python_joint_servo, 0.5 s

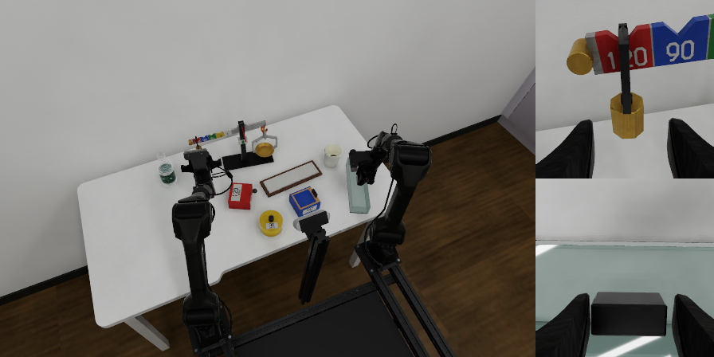R joints -27 100 -53 16 47 -103, 271 -405 65, 9 17 -98, 89 -46 0, 43. L joints -17 125 -74 -15 -36 11, 568 138 144, 95 -18 -24, -19 -98 -1, 39. Camera -316 243 1181, 53 -23 -81, -40 -92 0
right.servo_j([-0.466, 1.743, -0.917, 0.276, 0.825, -1.791])
right.gripper.move(0.043)
left.servo_j([-0.297, 2.177, -1.286, -0.258, -0.620, 0.196])
left.gripper.move(0.039)

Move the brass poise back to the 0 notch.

right.servo_j([-0.466, 1.743, -0.917, 0.276, 0.826, -1.792])
right.gripper.move(0.028)
left.servo_j([-0.296, 2.194, -1.305, -0.268, -0.598, 0.192])
left.gripper.move(0.040)
